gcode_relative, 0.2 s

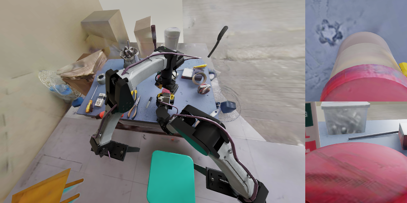R 391 45 50, 100 0 0, 0 -100 1, 57. L 402 48 91, 2 -1 -100, -36 -93 0, 76. Camera 60 -2 568, 45 21 -87, 23 -97 -12

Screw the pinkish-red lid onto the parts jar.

T1 G91 G1 X0.4 Y-0.8 Z-0.8 A0.0 B0.1 C0.0 S78.3
T2 G91 G1 X-0.3 Y3.9 Z8.0 A0.0 B0.0 C0.0 S75.9
